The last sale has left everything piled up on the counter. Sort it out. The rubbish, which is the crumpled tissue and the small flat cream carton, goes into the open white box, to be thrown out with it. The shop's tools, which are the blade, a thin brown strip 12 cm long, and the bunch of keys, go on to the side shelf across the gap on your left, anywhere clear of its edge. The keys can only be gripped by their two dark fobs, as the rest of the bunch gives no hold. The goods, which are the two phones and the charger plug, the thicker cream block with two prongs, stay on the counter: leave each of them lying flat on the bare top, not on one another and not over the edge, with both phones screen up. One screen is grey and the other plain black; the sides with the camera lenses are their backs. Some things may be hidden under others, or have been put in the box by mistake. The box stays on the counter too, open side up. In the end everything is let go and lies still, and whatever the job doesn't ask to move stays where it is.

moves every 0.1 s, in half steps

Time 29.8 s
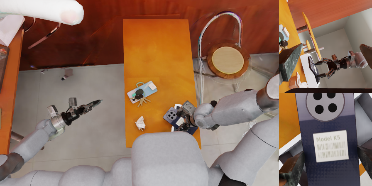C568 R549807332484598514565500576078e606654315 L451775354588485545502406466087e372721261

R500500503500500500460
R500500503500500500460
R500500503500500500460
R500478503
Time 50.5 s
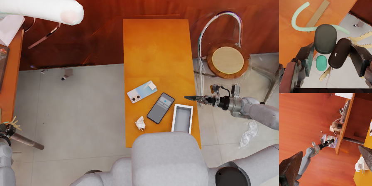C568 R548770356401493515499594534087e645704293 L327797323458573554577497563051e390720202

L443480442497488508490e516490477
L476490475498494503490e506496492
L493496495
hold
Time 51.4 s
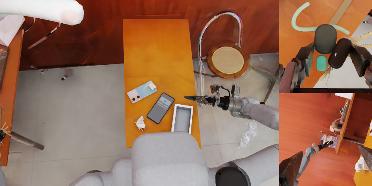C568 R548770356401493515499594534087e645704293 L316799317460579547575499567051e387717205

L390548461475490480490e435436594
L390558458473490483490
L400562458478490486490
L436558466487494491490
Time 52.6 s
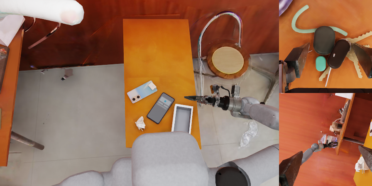C568 R548770356401493515499594534087e645704293 L295816309469590530570500571068e374706231

L501502496
L500502497
hold
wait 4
R485508494498502486500 L500468500
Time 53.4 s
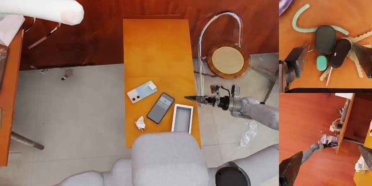C568 R547771356401496515501594534087e645704292 L296816309470591529570501571068e374705230

R467516488497504473500 L500436500
R448508480497508463500 L527408517509504494500
R435512473497508453500 L562402527512510487500
R427504468499508453493 L594422530514518480500
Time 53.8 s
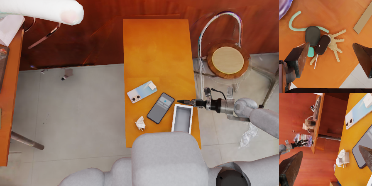C568 R538779352407529521534590528087e649701279 L304799312478590537573490568068e377695225

R422502469502508452493 L613448534516520474500
R420502467502506452492 L625468535518520471505e515450489
R418504463502506452495 L625474535518520471505
R419508462502506452494 L626482534519520470505
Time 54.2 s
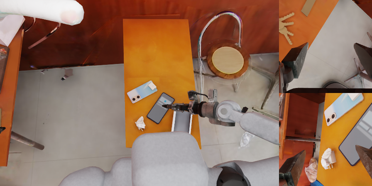C568 R525784348426561529567570522079e647697281 L329792320503586551577465554072e380686222

R417514455502504450500 L628484538521520471500
R418518456503502448494e386400694 L626486536521520471500e503478510
R418520453501502447500e335408709 L628484538521520468500e499478519
R420526457504502446494 L626490531517520470500
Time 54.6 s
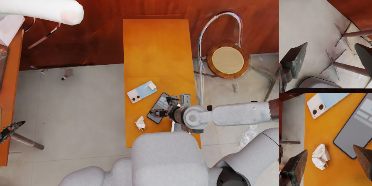C568 R512789342458584534591539515073e623682316 L355788327530574561573441536073e380684223

R413526460506500447500 L629490536519520470500
R418532463505502452495e265516632 L634488537521520468506
R419532472506502457500e283546590 L631486537522520469506
R437540472503504472500 L630486539522520469506e484520533
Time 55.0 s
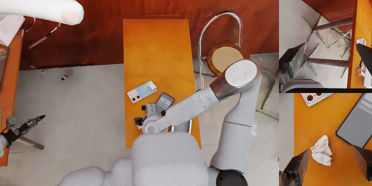C568 R500796336490592538599506512068e582683341 L382784335553554565561422515078e377688227

R453540483503502482500 L629488536519520470500e481524540
R483526493500502490500e458554517 L629488533519520470500
R494510498e506558512 L630484534521520468500
R497504493 L632488533519520470500
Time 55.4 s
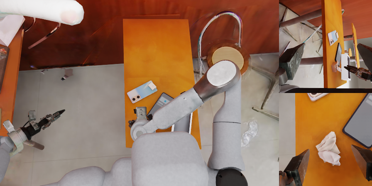C568 R496800335496592539599499511068e571691344 L408781342572530563542410495080e374695236

R498502496 L629484536519520470500
Re514540505 L629482536521522468505
Re517548504 L626482536522520469505
R497504493 L619486533521518471505
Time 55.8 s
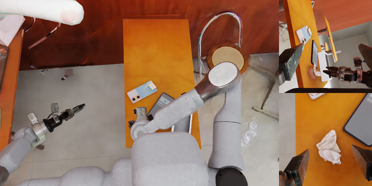C568 R496800335496592538599500510068e573696345 L434777349584503554519405476084e371708250

L611488530517518473500
R499498504 L586492525512514479500
Re509526501 L562492520512510484500
Re509526501 L529496511507504493500
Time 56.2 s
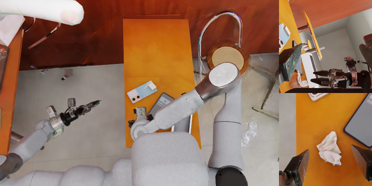C568 R496800335496592539599500511068e574698345 L450775354588486545502406467086e372719261

L508500506
hold
hold
hold
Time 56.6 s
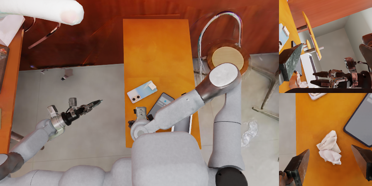C568 R496800335496592539599500510068e574699345 L451775354588486545502406466086e372720262

hold
hold
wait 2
R497524500501492498500
R494548501501486498500
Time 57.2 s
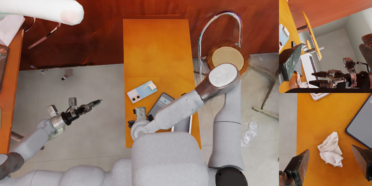C568 R495802336495592539599500514068e574700345 L451775354588486545502406466086e372720262

R499554494498492499500
R503546495
R502532497
R501522498
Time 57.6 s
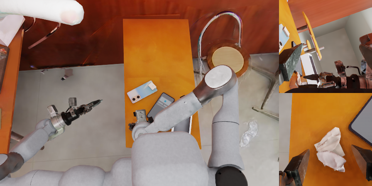C568 R495810335494592539599499516068e573704345 L451775354588486545502406466086e372720262

R498512499500500500494
R498504499500500500494
R500502497500500500488
R498500499502500501488
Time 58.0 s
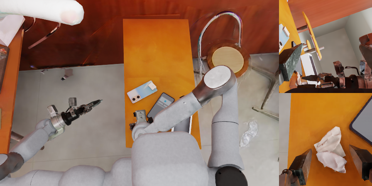C568 R495811335494592539599499516058e573705345 L451775354588486545502406466086e372720262

R498500499500500500488
R501502496500498500488e503508500
R498500499500498500488e504508501
R502500497500500500488
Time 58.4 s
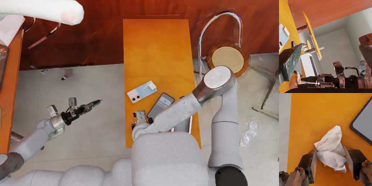C568 R495811335494592539599499517043e573706345 L451775354588486545502406466086e372720262

R500498500500500500488
R500500500500500500488
R500500503500500500488
R500500503500500500494
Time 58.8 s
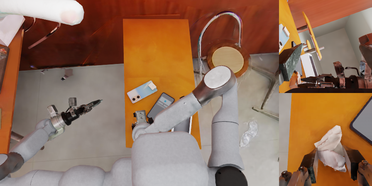C568 R495811335494592539599499517040e573706345 L451775354588486545502406466086e372720262

R500500500500500500494
R500478500500500500494
R500454500500500500504
R496446502
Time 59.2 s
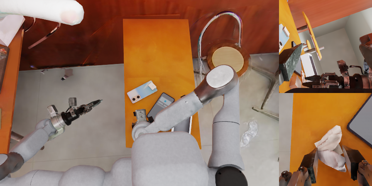C568 R495806335495592538599499516040e574703345 L451775354588486545502406466086e372720262

R495452504
R499472502
R499488502
hold
